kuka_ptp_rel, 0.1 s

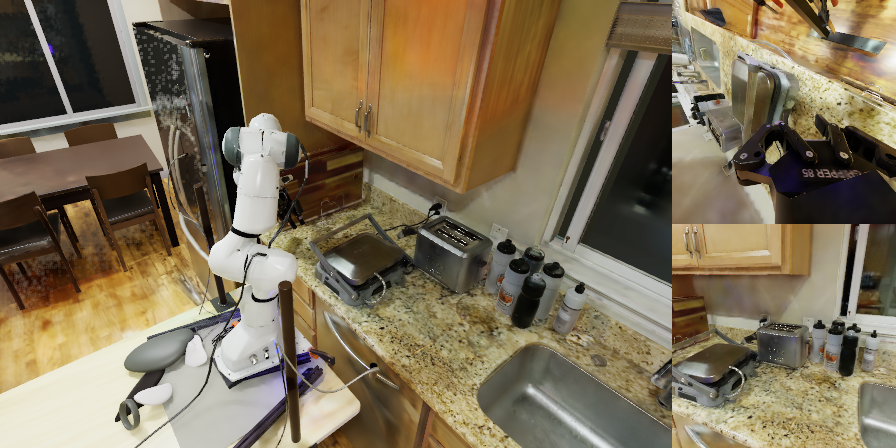R joints 37 22 23 -112 -39 101 59, 362 355 188, 21 -60 -77, -29 72 -63, 49. Camera -319 -803 1060, 51 67 -55, 80 -60 0

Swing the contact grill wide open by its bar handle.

PTP_REL {A1 0.01, A2 0.16, A3 -0.55, A4 0.50, A5 -0.29, A6 -1.09, A7 0.12}
GRIP(49.5)
